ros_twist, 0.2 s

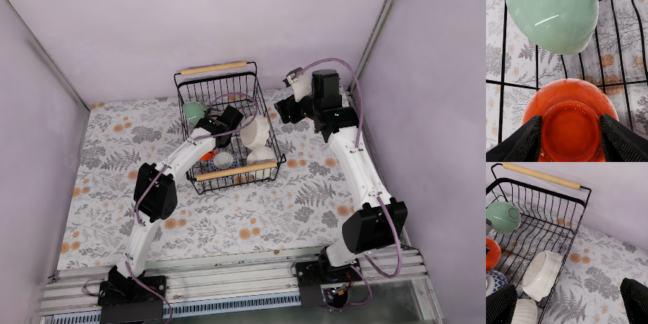R 444 -215 322, 76 33 -56, 45 -89 7, 80. L 483 59 111, 57 35 -74, 7 -92 -39, 47. Camera -128 -38 1000, 48 -3 -87, -9 -100 -2

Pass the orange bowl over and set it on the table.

right_twist: {linear: {x: -0.095, y: 0.074, z: -0.025}, angular: {x: 0.85, y: -0.02, z: -0.08}}
right_gripper: {position: 0.046}
left_twist: {linear: {x: -0.036, y: -0.055, z: 0.120}, angular: {x: -0.98, y: 0.19, z: 0.15}}
left_gripper: {position: 0.001}
